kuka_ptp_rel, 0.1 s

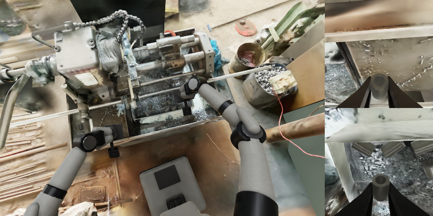R joints -56 31 -59 -58 -66 -52 -45, 515 -241 87, 12 -11 -99, 19 98 -9, 19. L joints -59 51 -65 -101 -69 -47 -42, 455 147 162, 29 -5 -96, 21 98 1, 20. Camera 256 -22 986, 26 -10 -96, -35 -94 0

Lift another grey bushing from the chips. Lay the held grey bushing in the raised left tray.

R: PTP_REL {A1 -0.05, A2 0.13, A3 -0.28, A4 -0.25, A5 0.17, A6 0.63, A7 -0.51}
R: GRIP(0.0)
L: PTP_REL {A1 0.05, A2 -0.02, A3 0.03, A4 -0.02, A5 -0.01, A6 0.03, A7 -0.05}
L: GRIP(0.0)
